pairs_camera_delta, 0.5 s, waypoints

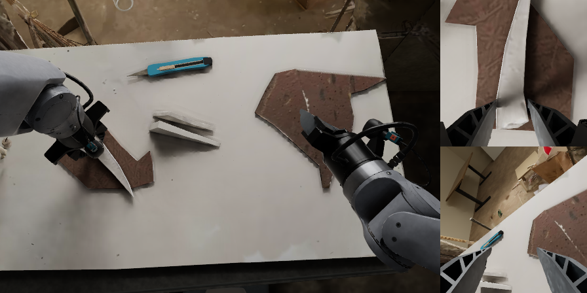R 160 -48 714, -34 -62 71, 74 29 60, 50. L -265 -3 861, 6 29 95, -66 73 -18, 34. Camera 850, -1 -25 -97

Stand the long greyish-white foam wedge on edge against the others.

R: position x=-27 y=-7 z=+1 rotation rx=-0.7 ry=+0.4 rz=-11.4 grip=-6 | L: position x=+1 y=-4 z=-15 rotation rx=+0.1 ry=+0.1 rz=+0.0 grip=-6
